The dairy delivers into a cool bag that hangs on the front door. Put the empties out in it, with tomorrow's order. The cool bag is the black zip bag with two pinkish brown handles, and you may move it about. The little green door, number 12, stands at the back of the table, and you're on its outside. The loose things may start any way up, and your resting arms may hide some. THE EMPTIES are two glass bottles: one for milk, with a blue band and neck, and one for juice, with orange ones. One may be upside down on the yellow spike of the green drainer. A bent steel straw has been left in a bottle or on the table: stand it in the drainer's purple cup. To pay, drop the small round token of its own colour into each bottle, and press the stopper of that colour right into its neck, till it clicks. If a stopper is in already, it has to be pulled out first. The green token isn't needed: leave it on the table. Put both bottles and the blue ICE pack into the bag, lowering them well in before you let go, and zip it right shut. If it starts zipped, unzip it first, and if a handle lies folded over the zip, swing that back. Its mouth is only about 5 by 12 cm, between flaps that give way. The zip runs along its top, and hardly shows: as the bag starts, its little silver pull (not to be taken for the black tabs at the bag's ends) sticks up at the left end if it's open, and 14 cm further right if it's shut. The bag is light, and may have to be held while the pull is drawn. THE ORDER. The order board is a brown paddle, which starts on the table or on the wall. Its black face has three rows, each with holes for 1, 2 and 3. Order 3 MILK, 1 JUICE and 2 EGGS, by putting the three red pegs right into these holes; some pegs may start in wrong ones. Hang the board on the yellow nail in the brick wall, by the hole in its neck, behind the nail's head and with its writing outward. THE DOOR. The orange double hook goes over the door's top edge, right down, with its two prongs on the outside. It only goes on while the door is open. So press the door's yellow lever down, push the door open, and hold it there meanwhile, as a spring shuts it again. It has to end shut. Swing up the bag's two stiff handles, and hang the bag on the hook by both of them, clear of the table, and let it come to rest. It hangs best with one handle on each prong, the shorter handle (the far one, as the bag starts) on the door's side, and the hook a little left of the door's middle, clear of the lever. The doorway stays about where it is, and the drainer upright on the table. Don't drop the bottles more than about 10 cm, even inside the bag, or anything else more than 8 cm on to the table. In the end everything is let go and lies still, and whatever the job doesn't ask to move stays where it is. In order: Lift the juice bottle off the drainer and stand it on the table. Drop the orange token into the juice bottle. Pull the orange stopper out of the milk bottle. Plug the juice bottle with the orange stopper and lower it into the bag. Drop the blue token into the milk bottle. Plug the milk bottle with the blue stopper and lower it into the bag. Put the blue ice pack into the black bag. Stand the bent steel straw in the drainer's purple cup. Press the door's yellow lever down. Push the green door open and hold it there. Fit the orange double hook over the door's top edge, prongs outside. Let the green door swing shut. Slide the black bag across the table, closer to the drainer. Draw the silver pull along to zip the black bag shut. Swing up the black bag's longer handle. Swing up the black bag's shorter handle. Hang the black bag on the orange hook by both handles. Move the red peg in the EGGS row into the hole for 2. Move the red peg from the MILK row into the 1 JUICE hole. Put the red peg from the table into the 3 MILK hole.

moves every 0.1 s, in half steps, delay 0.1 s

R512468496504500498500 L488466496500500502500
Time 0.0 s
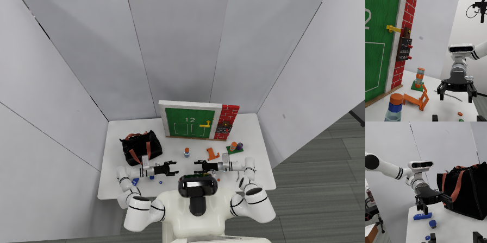C561 R513810337401516501505526596060e578764297 L485807336596519520523480405060e432762285

R524436493508498494500 L478434493500500504500
R528446495524496485500 L462432511499500520500
R532472505537494477500 L447446533497500536500
R542494515551490465500e521506471 L431456552499502552500
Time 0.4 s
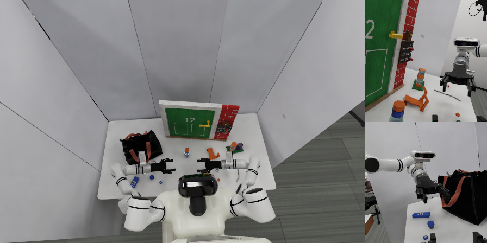C561 R519801338404526503506511599060e576766290 L478795339593533519526480406060e430761283

R547506523561486456500e535502471 L420464556496504564500e431450544
R555506531563482450500 L415464542496506570500e423436548
R557500532561478448500 L407460528496504570500
R557494532557472447500 L406462502494504568500
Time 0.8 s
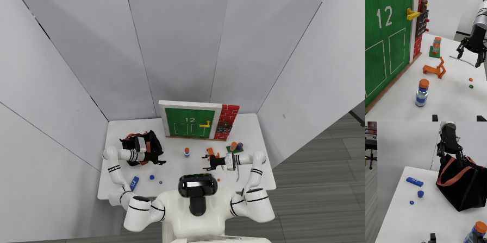C561 R529801343417555509488467594060e582766288 L461788347568572514532488406060e419751291

R557490532555466447500e562478516 L408462486492506566500
R557480534551460445500e573468532 L417466468492506560500e447422527
R561476534548458443500 L425466460495506554500e450424515
R561468536544454441500 L435472456495506544500
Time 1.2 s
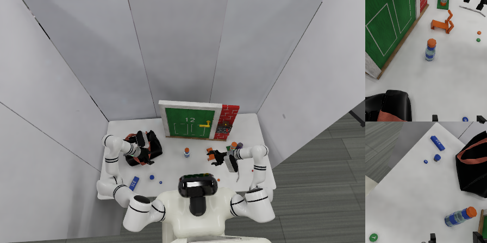C561 R540798349440579514448449568060e592760294 L444781341532594507533496406060e410739298

R559462534540450441500 L445476461495504538500
R557454536534448443500 L461484469495502528500
R557450534528448443500e542406587 L471486475497502522500e476458497
R551450531519452446500e536398581 L484492488498502510500e478464491
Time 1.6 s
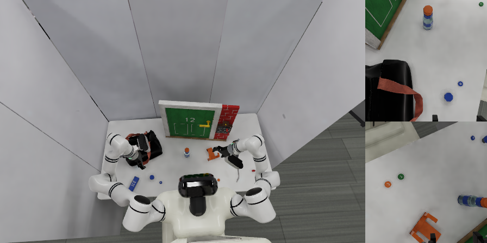C561 R551790355469594517411465531060e598748309 L436778334511599503532500405060e406730299

R551450531515456452500 L494496498
R541454525511464460500
R534462519507470466500 Le482476490
R524472515505476476500e511430528 Le478468485
